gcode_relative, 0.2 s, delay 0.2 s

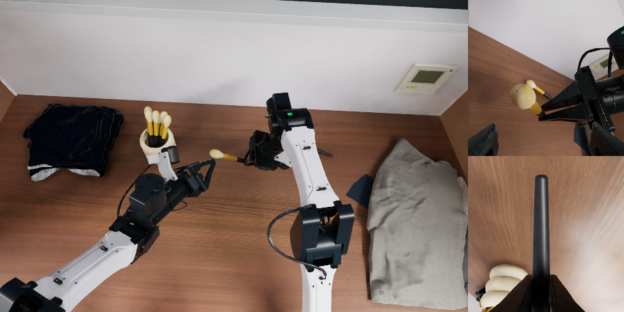R 460 -86 140, 3 45 -89, -100 -5 -6, 11. L 401 34 219, 80 -56 -22, -23 -62 75, 63. Camera 65 -45 903, 47 0 -88, 5 -100 2

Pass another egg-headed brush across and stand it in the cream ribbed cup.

T1 G91 G1 X0.4 Y-1.0 Z0.2 A-0.4 B0.0 C-0.1 S0.0
T2 G91 G1 X10.7 Y-7.7 Z-2.6 A0.2 B0.2 C-0.1 S64.4
